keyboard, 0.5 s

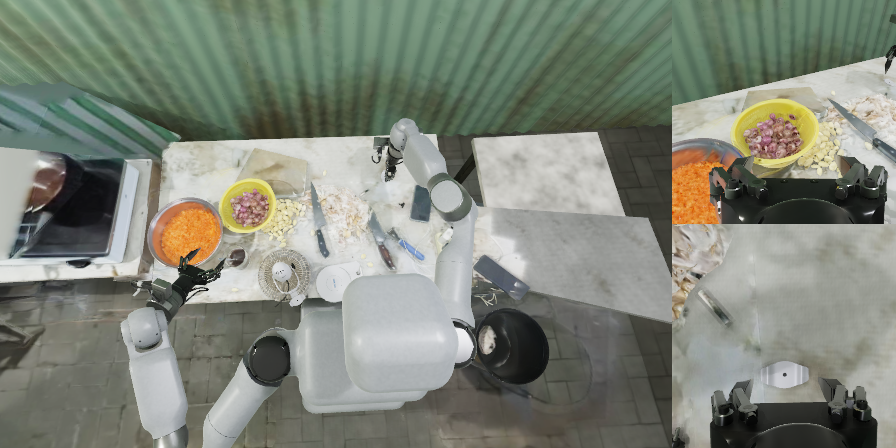R 196 1278 640, -7 100 1, 8 0 100, 71. L -404 1034 241, 28 57 77, 94 1 -35, 88. Camera 1308, -1 95 31, 100 1 0

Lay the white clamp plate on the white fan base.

R> a2 f7 w1
